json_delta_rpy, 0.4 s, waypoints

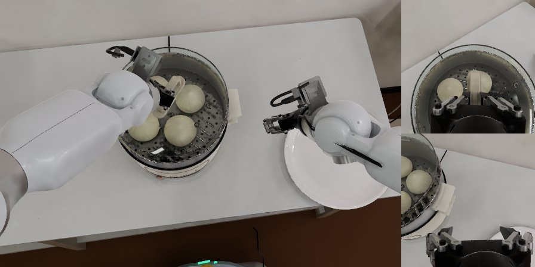R 539 -204 261, 43 14 -89, 32 -95 1, 90. L 600 61 304, 38 -26 -89, -56 -83 0, 18. Camera 188 18 1241, 31 -2 -95, -8 -100 0

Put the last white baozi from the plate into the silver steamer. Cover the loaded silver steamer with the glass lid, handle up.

{"right": {"position": {"x": 1.0, "y": 1.3, "z": 1.9}, "rotation": {"roll": 0.0, "pitch": -0.1, "yaw": 0.1}, "grip": 1.00}, "left": {"position": {"x": 1.0, "y": 1.3, "z": -0.7}, "rotation": {"roll": 0.0, "pitch": -0.1, "yaw": 0.2}, "grip": 0.00}}
